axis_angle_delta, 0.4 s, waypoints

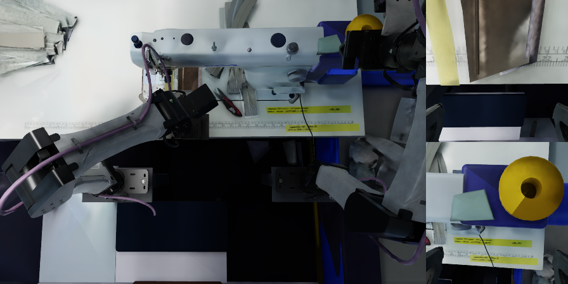R 273 -323 297, 44 3 -90, 2 -100 -3, 90. L 143 75 67, 1 -1 -100, 0 -100 1, 90. Camera 23 -21 853, 11 2 -99, 0 -100 -2

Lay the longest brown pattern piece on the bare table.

left position: 0.9 -0.2 -3.4; rotation: -0.51 -0.70 -0.50 0.2
